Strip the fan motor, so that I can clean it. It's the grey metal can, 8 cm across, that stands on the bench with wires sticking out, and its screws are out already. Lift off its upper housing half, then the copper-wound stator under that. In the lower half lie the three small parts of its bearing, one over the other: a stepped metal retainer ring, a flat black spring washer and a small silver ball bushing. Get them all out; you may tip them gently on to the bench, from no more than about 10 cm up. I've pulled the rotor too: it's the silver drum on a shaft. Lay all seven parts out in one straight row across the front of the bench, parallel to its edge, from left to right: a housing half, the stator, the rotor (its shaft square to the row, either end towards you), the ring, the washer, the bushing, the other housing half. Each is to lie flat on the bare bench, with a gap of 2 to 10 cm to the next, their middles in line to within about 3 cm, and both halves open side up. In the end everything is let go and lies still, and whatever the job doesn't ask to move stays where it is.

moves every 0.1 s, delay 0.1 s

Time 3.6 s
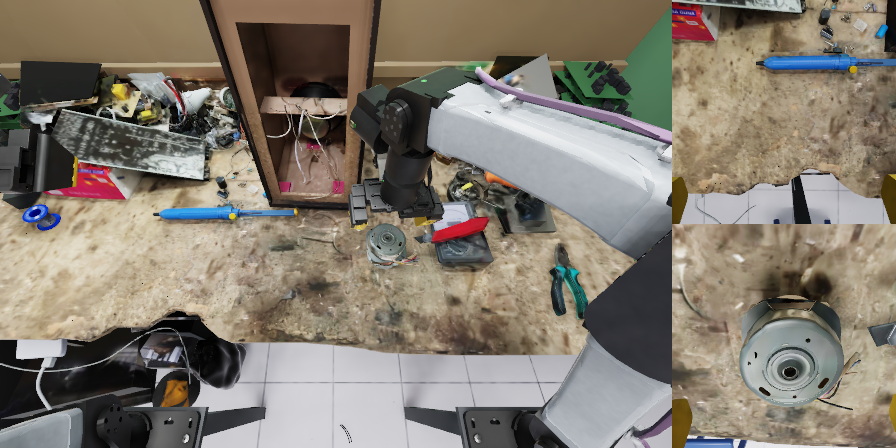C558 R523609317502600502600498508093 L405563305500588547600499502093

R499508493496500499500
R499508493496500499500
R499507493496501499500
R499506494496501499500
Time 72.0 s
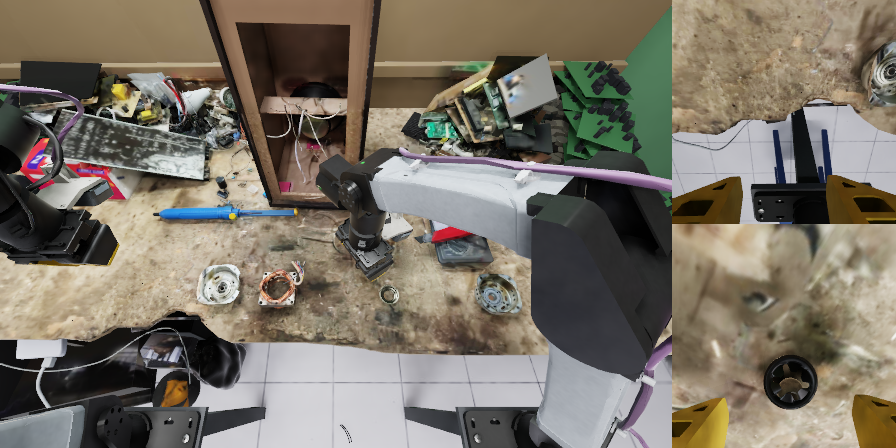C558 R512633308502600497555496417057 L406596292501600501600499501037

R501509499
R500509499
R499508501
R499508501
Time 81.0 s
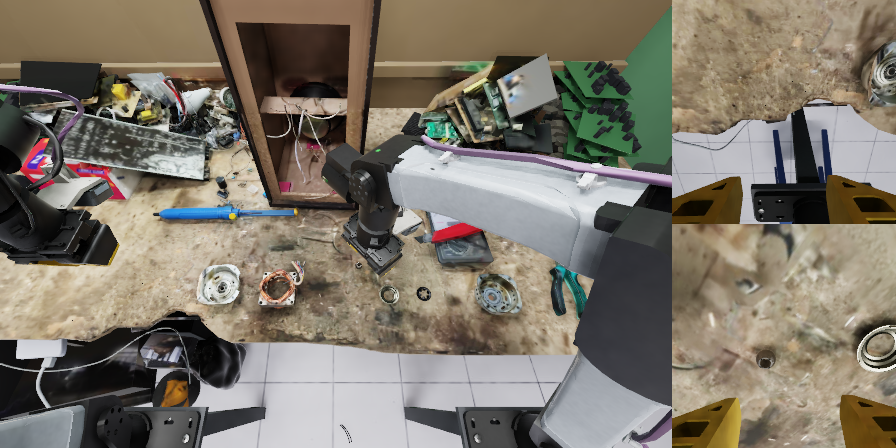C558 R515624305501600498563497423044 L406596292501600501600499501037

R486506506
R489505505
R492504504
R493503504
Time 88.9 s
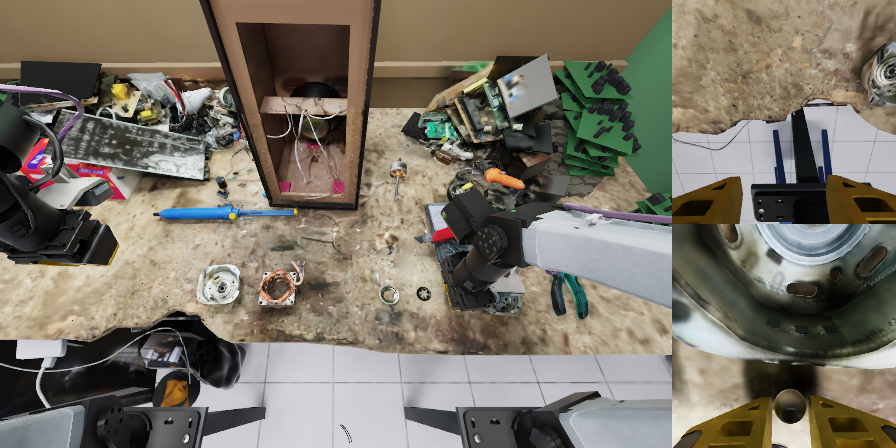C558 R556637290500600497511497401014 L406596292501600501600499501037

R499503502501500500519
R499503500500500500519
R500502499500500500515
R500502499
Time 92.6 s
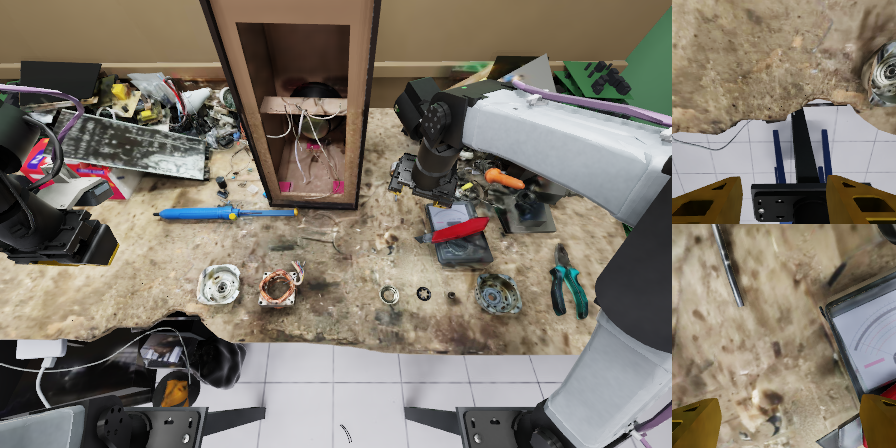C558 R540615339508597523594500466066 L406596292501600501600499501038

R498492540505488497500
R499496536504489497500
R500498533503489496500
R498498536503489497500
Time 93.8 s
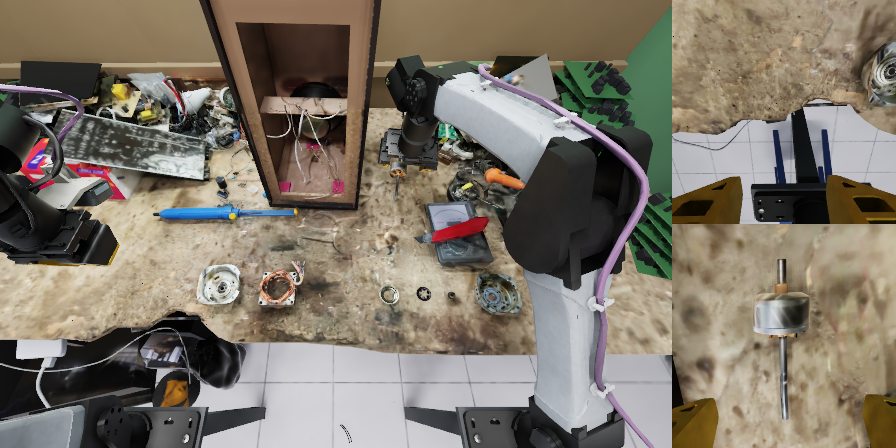C558 R538619363507595530599498484067 L406596292501600501600499501038

R501498512502497500500
R501497510502497500500
R501496509502497500500
R501495507502497500500
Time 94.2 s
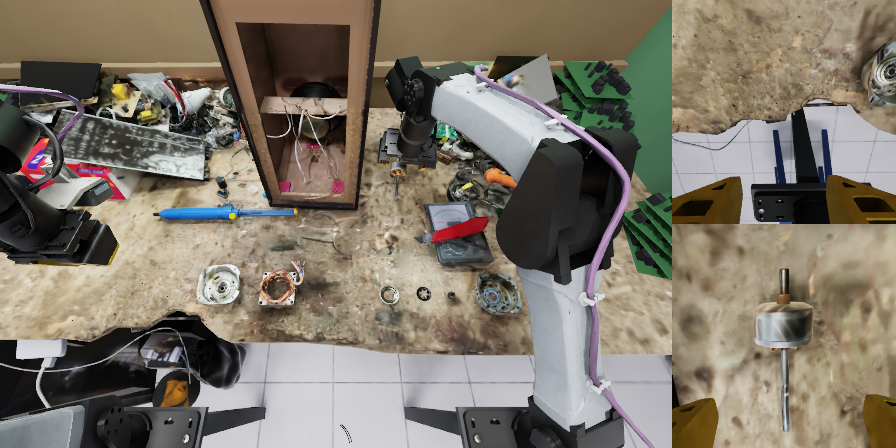C558 R538620365507595529599497485067 L406596292501600501600499501038

R500493507502498500500
R500493507
R500493507
R501495505
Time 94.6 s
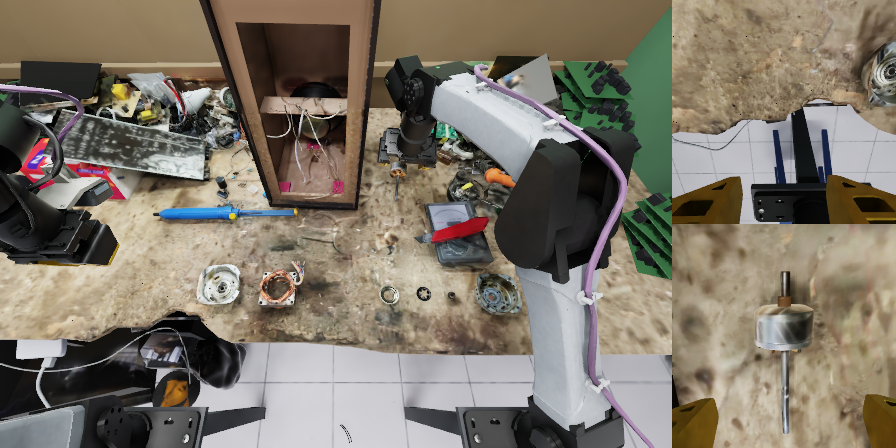C558 R538620366507595530599497486067 L406596292501600501600499501038

R501498502
hold
hold
hold
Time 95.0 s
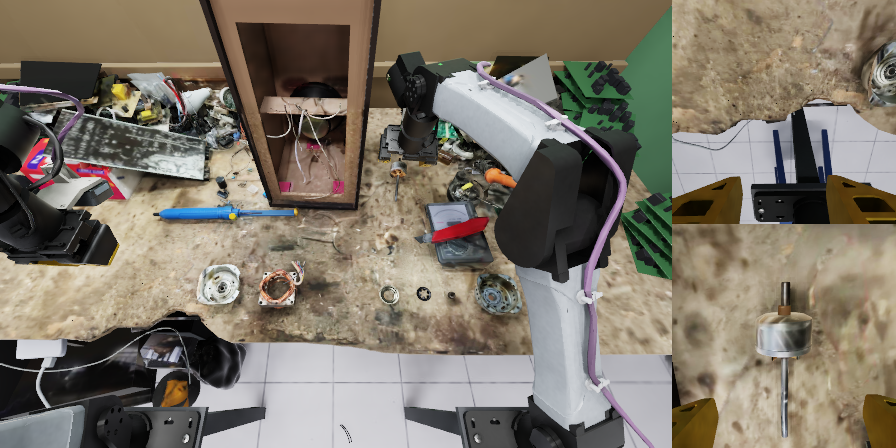C558 R538619367507595531599497487067 L406596292501600501600499501038

hold
R499509506
R499519511500502500500
R499526513
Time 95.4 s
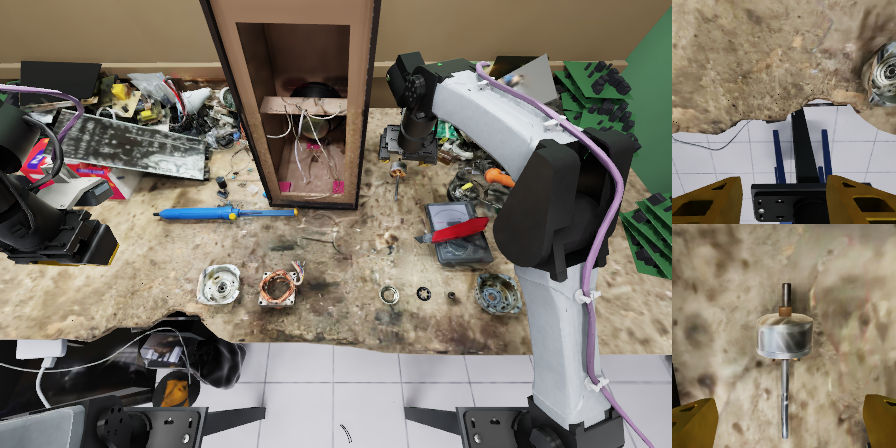C558 R538620368507595531599497487067 L406596292501600501600499501038

R501527512
R501519511
R500506512504502502500
R499498512505502502500
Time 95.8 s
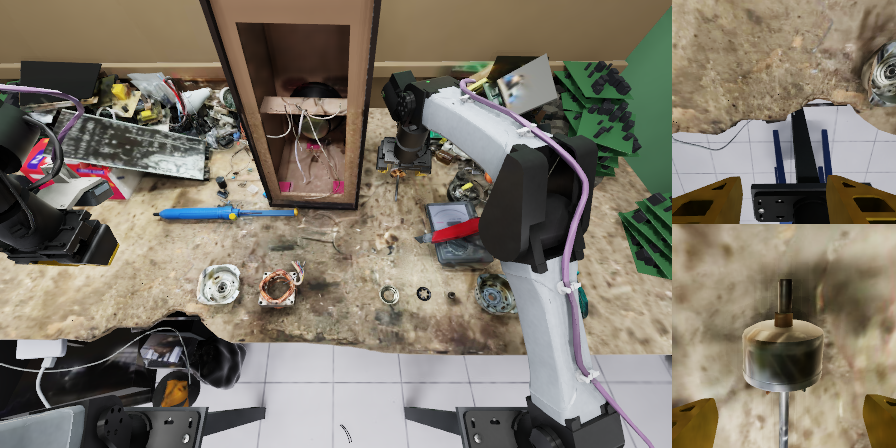C558 R538629368508596527599495486067 L406596292501600501600499501038

R498497510505501502500
R498497509504501502500
R498498508504501502500
R498498507504501502500
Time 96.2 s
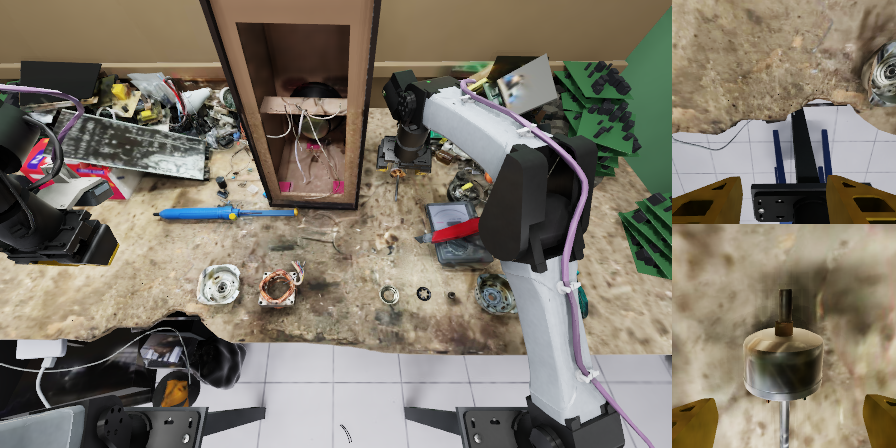C558 R538629369508596528599496486067 L406596292501600501600499501038

R499503508503501502500
R499508506
R500508503
R500512502
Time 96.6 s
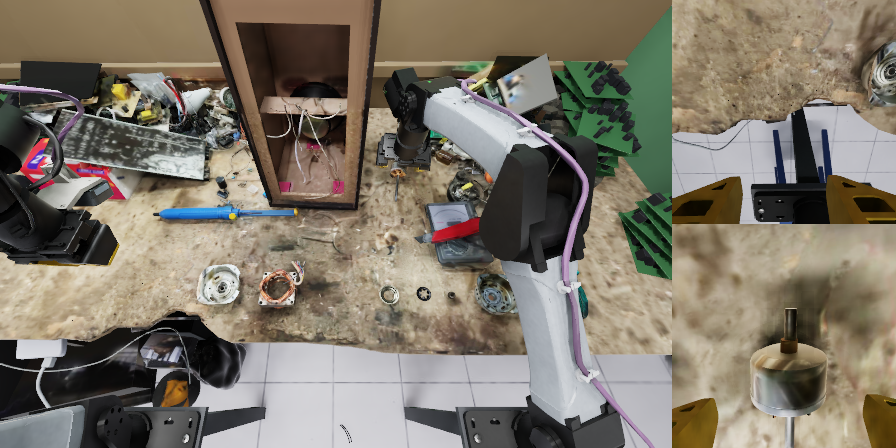C558 R538629372507595531599497485067 L406596292501600501600499501038

R500513501
R500512501
R500512501
R500513501
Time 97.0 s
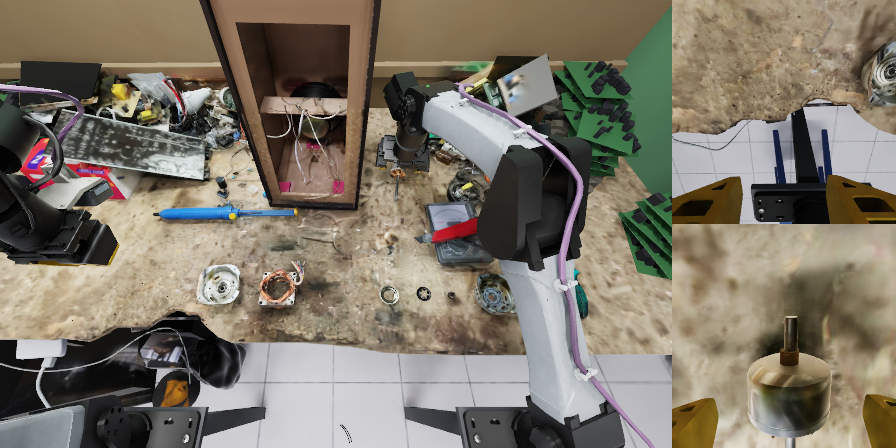C558 R538631373507595532599498485067 L406596292501600501600499501038

R500514501
R499512500
R499508499
R499504499
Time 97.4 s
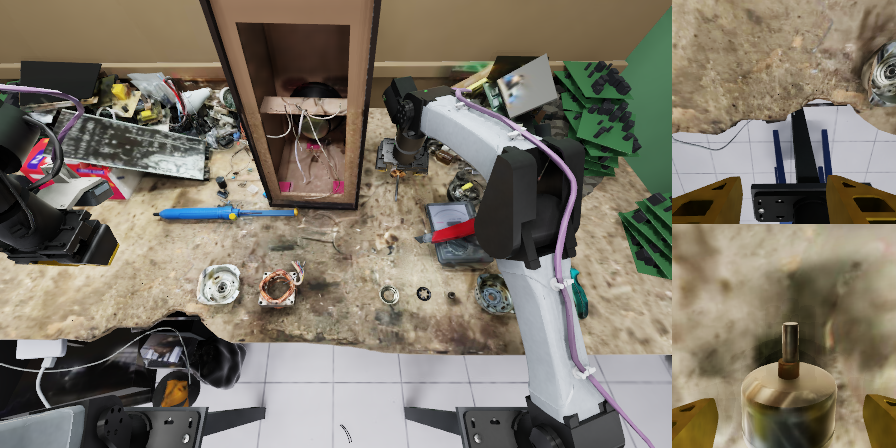C558 R539633373507595531599498485067 L406596292501600501600499501038

R499502500
R499502499500500500460
R499502499500500500460
R499503499499500500460
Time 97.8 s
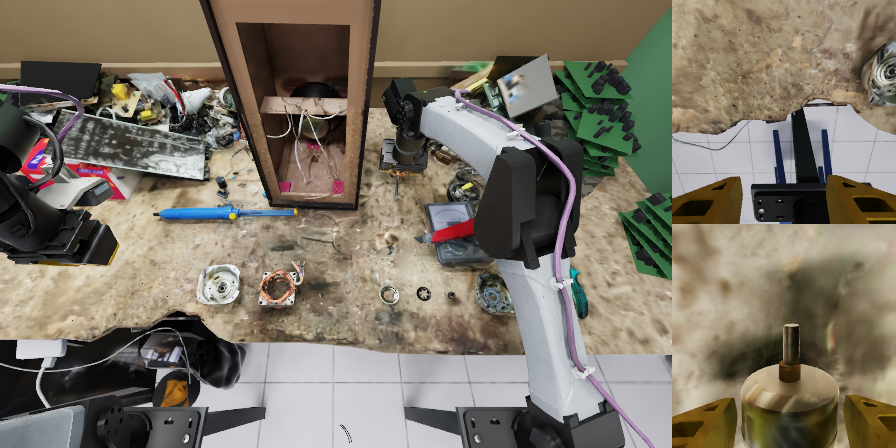C558 R539634373507595531599498485045 L406596292501600501600499501038

R500502499499500500460
R500502499499500500460
R500502499499500500460
R500502499
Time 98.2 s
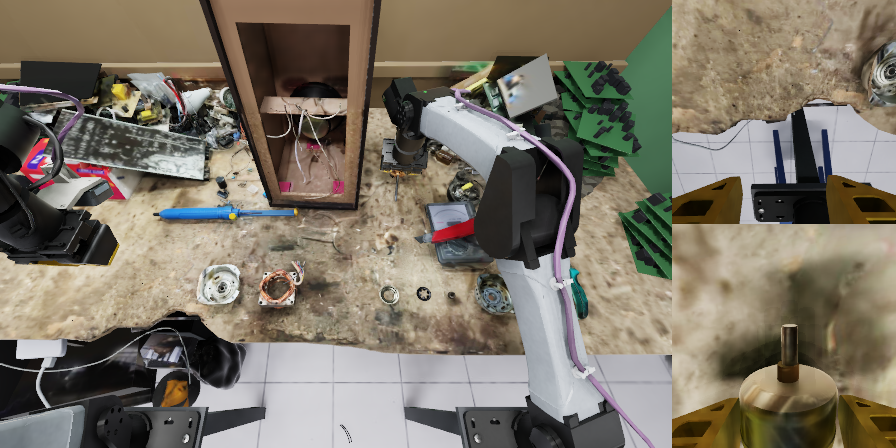C558 R538634374507595531599498485043 L406596292501600501600499501038

R500502499
R500502499
R500502499
R500502499
R500502499
R500502499
R500502498
R500502498
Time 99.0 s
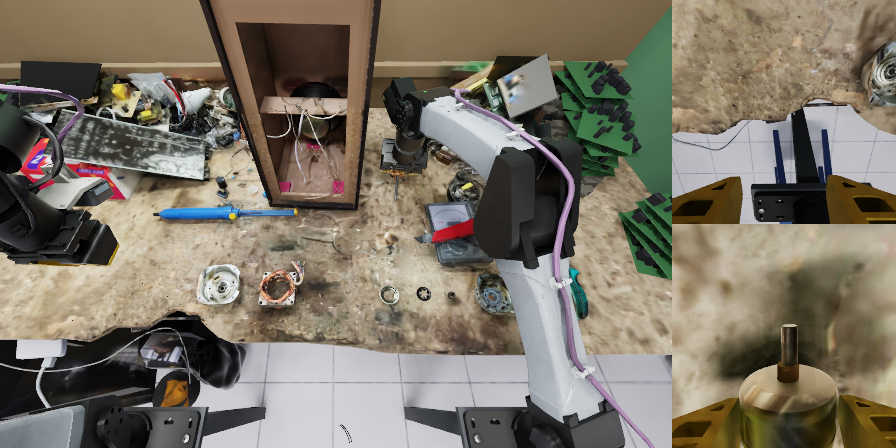C558 R538634374507595531599498485043 L406596292501600501600499501038

R500502498
R500502498
R500502499
R500502499
R500502499
R500502499
R500502499
R500502499
R500502499
R500502499
R500502499
hold
R501490496
R501478494
R502462481500499500490
R502445469500498500490
R502443456
R501441453503497501490
R496438458509497502490
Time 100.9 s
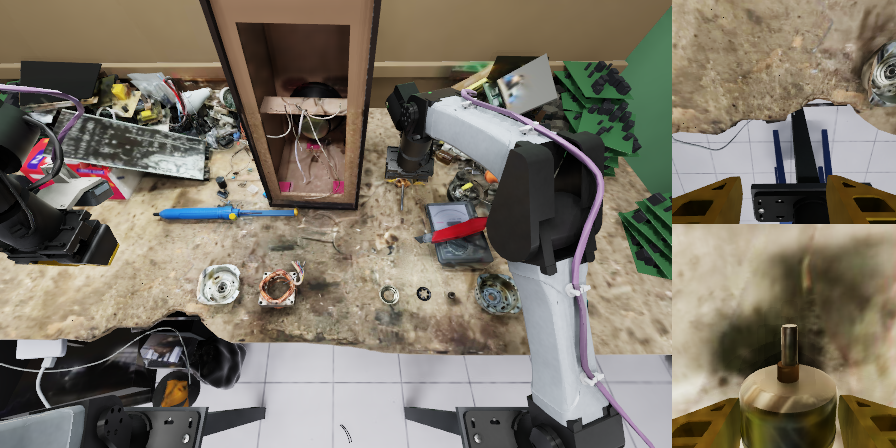C558 R541633362509597521599494486043 L406596292501600501600499501038

R491439480513497503490
R489442487516498504490
R489449485517499505490
R492455471514499504490
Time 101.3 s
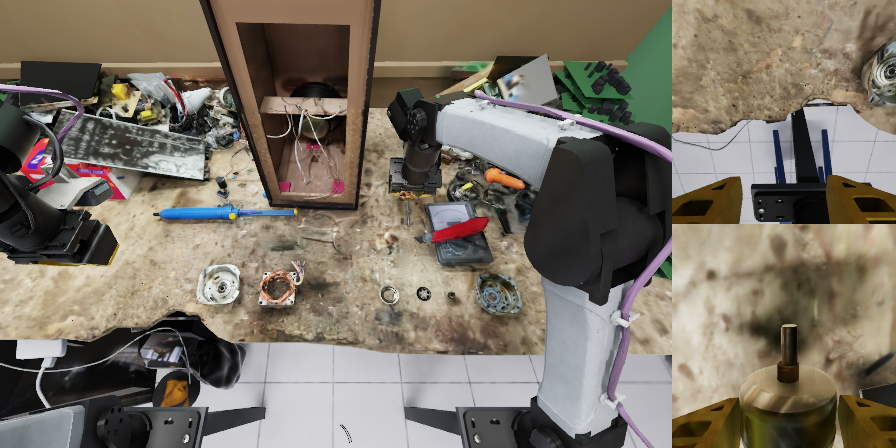C558 R541628351509598519599493489043 L406596292501600501600499501038

R492454482514499504490
R486452488516499504490
R483455486516500505490
R482458474515500504490
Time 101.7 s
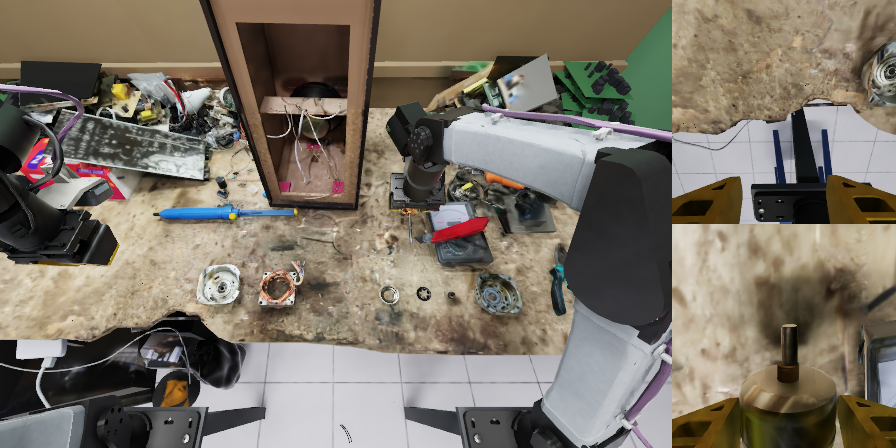C558 R539627338508598519599493493043 L406596292501600501600499501038

R486459483514500504490
R483460486515500504490
R480462487515501504490
R477465478514501503490
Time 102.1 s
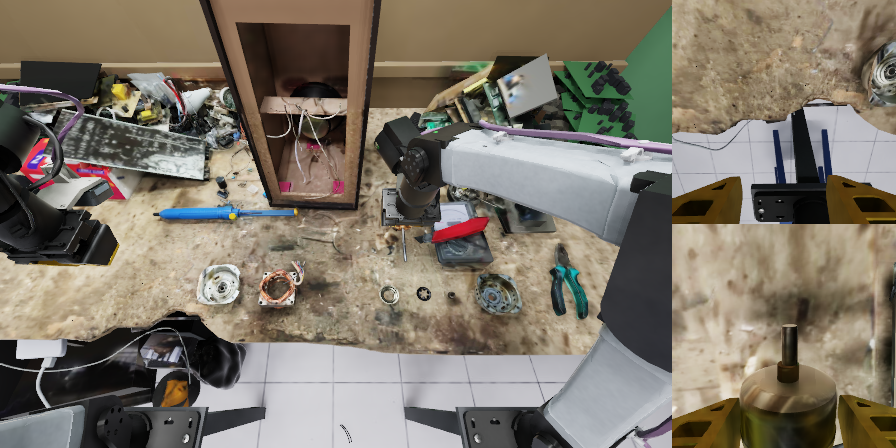C558 R534625329506598520600494496043 L406596292501600501600499501038

R481465486513501503490
R479465488514501504490
R478467488514502504490
R475469482513502503490
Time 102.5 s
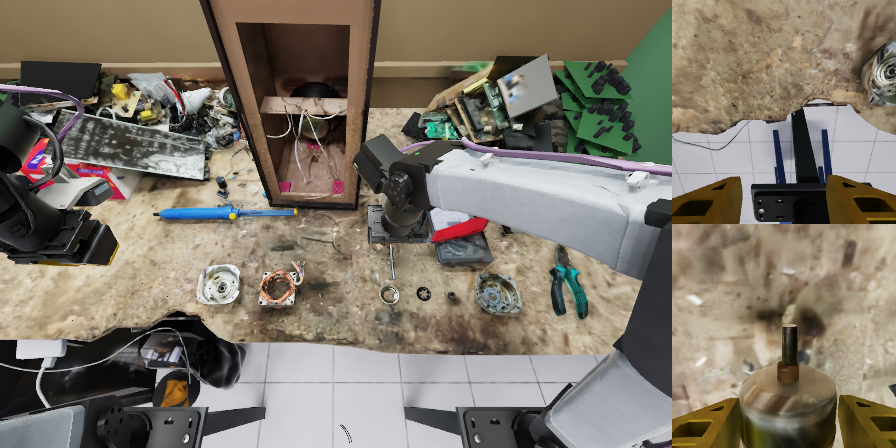C558 R526625319506598520600494499043 L406596292501600501600499501038

R478468488513502504490
R477468488513502504490
R478469487512502504490
R474469484512502504490
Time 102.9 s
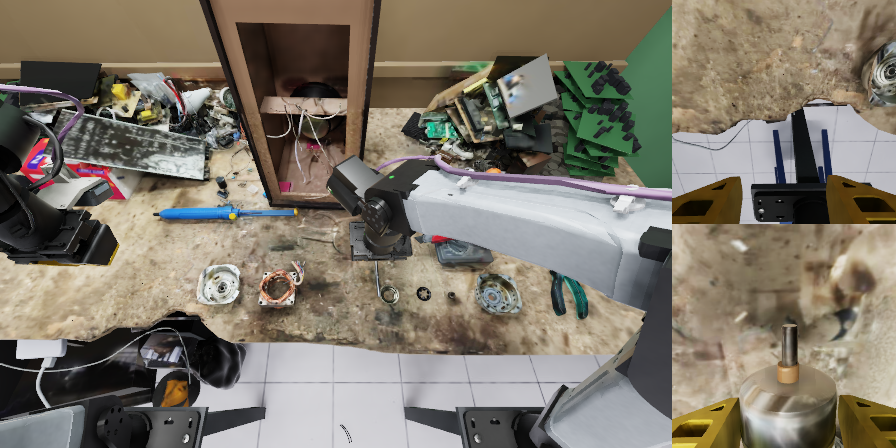C558 R518626311506597522600494502043 L406596292501600501600499501038

R479469488512502504490
R479474487511502504490
R479478487511503504490
R476482485511502504490
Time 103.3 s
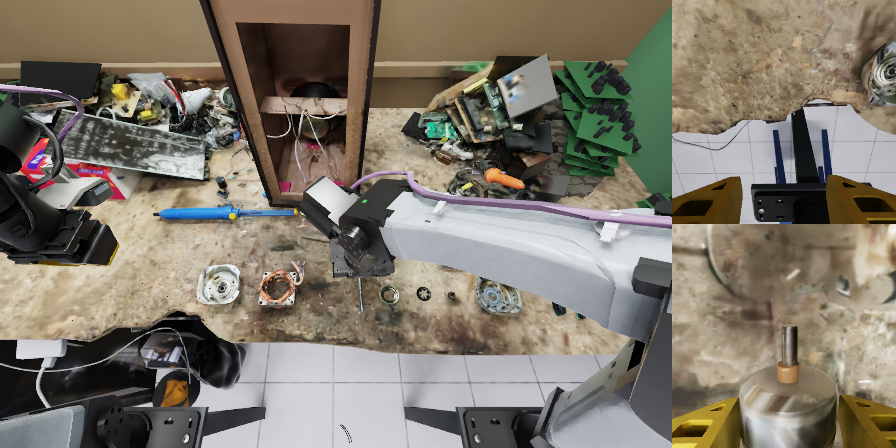C558 R510626304504597524600495504043 L406596292501600501600499501038

R481483489510502503490
R489493497509502503490
R497501505509504502490
R500507509508504502490
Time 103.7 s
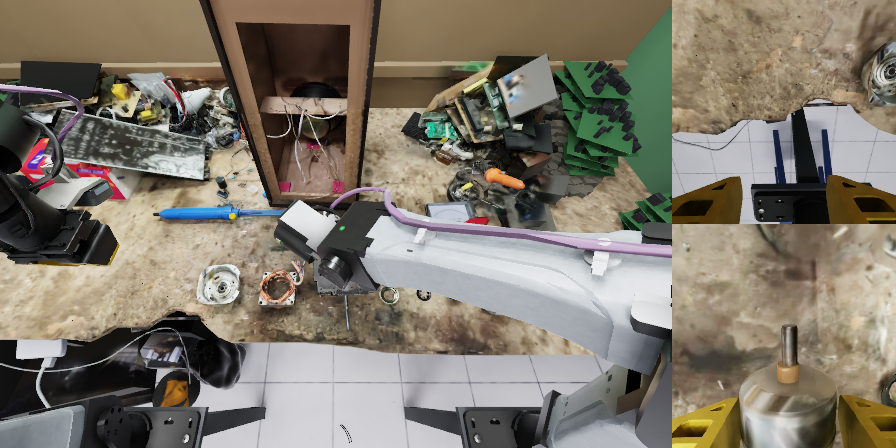C558 R503626297503597525600496506043 L406596292501600501600499501038

R498506509508503502490
R496498511509502503490
R494493512510502504490
R495492512510502504490
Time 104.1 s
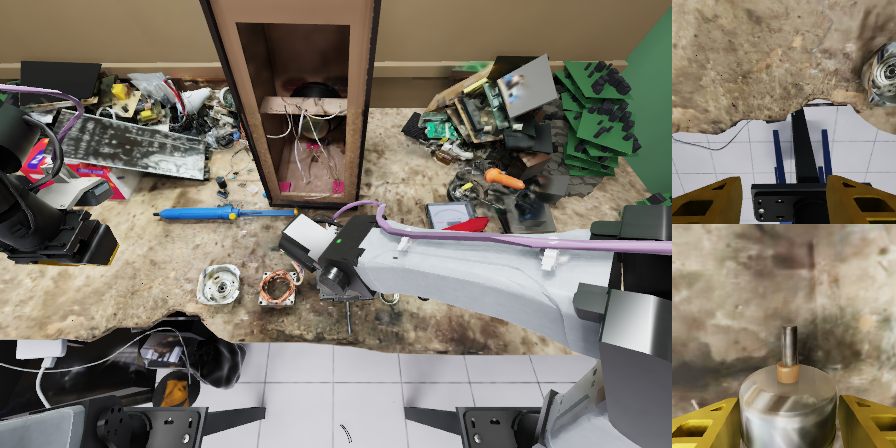C558 R504633297505597524600494505043 L406596292501600501600499501038

R496493511509502504490
R498494510508502503490
R499494508508502502490
R500494507507502502490
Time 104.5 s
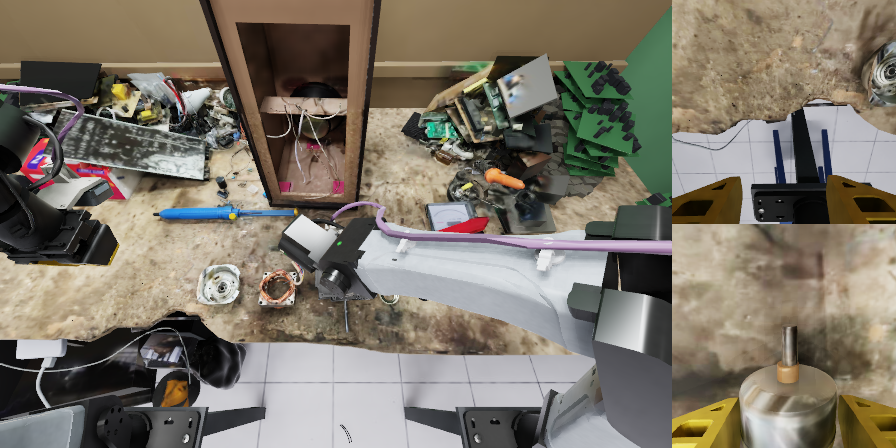C558 R503634298503596527600496505043 L406596292501600501600499501038

R500494507506502502490
R500494506506502502490
R501494506506502501490
R501494505506502501490
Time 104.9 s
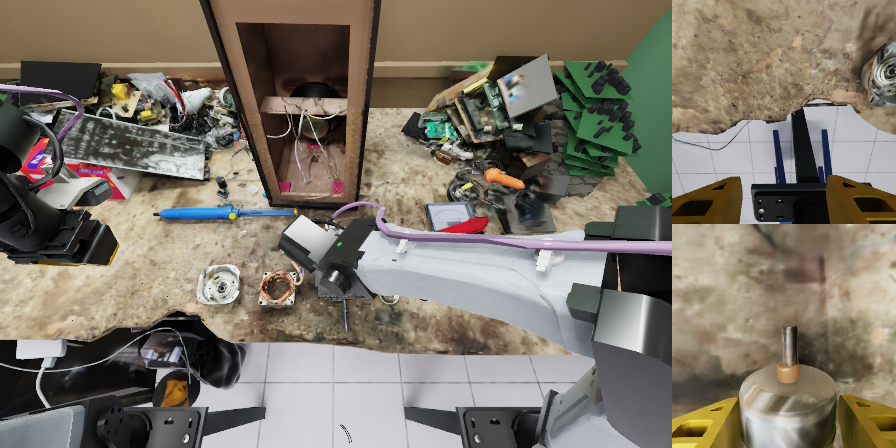C558 R503634298503596527600496505043 L406596292501600501600499501038

R501496505505502501490
R501498503503501501490
R501499502
R501501500
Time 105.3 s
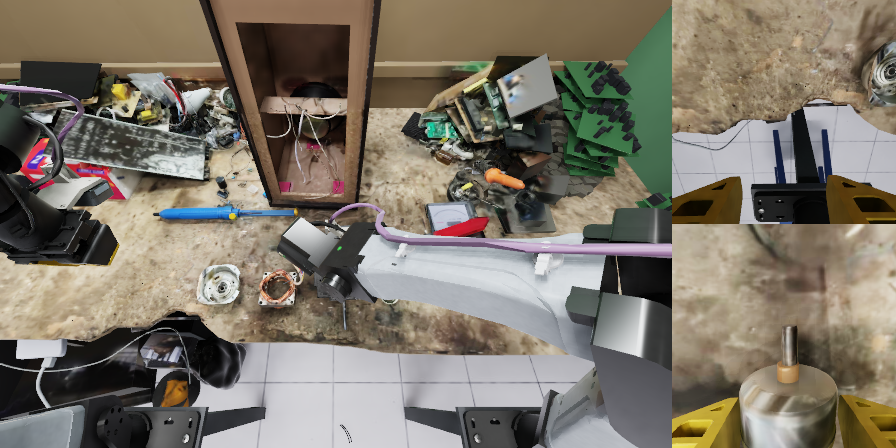C558 R503634299502595531600496504043 L406596292501600501600499501038

R501501500501500501540
R501501500501500501540
R501500500501500500535
R498496502501500501505
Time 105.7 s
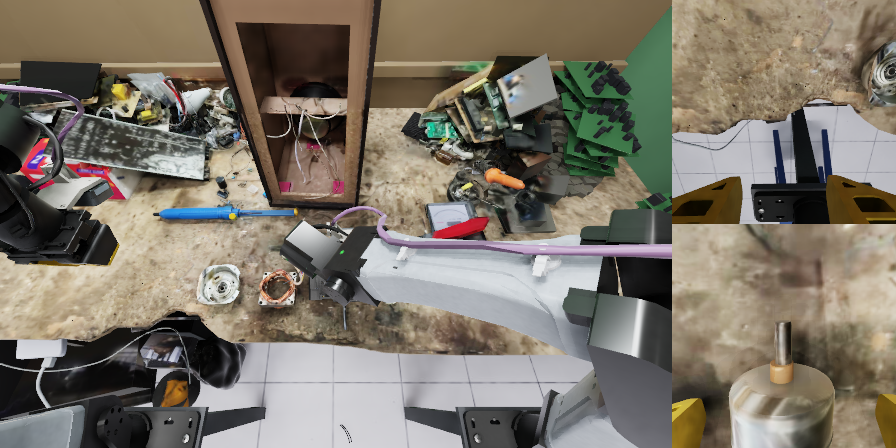C558 R504635298502595531600496504081 L406596292501600501600499501038

R498495503
R498495502
R498495502
R499495502
R499495502
R498495501
R498495501
R498495502
R498495502
R498495502
R498496501
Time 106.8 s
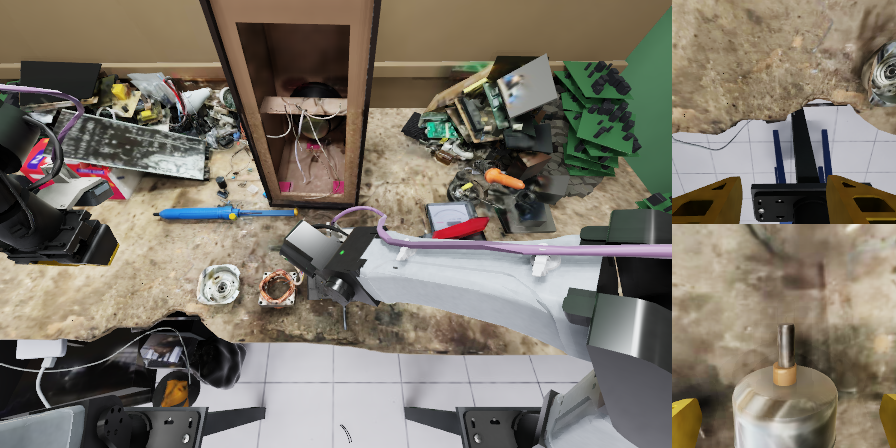C558 R503635299502595532600497504084 L406596292501600501600499501038

R499497501
R500498500
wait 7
R501487500
R501476500
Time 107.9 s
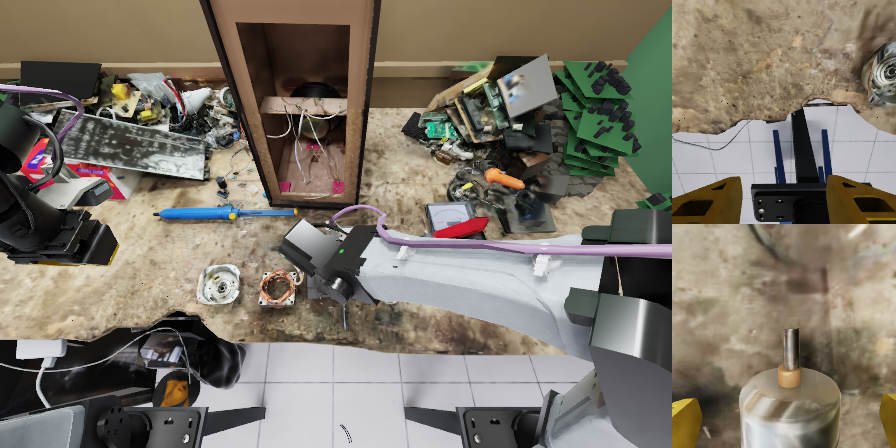C558 R503635299501595532600497504084 L406596292501600501600499501038

R500462500
R500455500
R506450498498500499500
R513449495495500497500
